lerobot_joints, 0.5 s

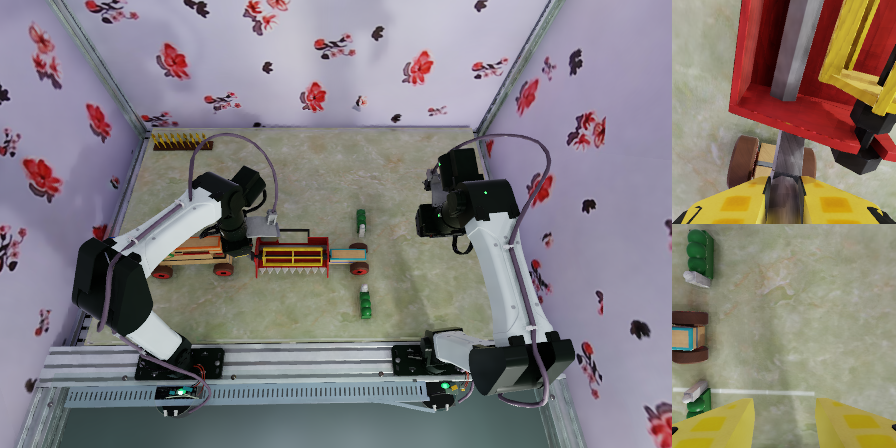R joints 5 72 80 -79 0 2, 247 -280 230, 32 2 -95, 7 -100 0, 31. L joints -29 96 76 -72 -3 47, 259 168 108, 0 5 -100, -97 -25 -2, 14. Camera -121 -44 912, 48 -3 -88, -2 -100 2
{"right_j1.pos": 5.5, "right_j2.pos": 72.0, "right_j3.pos": 80.0, "right_j4.pos": -79.4, "right_j5.pos": 0.4, "right_j6.pos": 1.7, "right_grip.pos": 33, "left_j1.pos": -29.3, "left_j2.pos": 95.6, "left_j3.pos": 76.2, "left_j4.pos": -71.6, "left_j5.pos": -2.6, "left_j6.pos": 46.6, "left_grip.pos": 15}

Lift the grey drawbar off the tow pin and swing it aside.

{"right_j1.pos": 5.5, "right_j2.pos": 72.0, "right_j3.pos": 80.0, "right_j4.pos": -79.4, "right_j5.pos": 0.4, "right_j6.pos": 1.7, "right_grip.pos": 34, "left_j1.pos": -29.6, "left_j2.pos": 95.5, "left_j3.pos": 77.2, "left_j4.pos": -73.2, "left_j5.pos": -3.7, "left_j6.pos": 45.8, "left_grip.pos": 0}
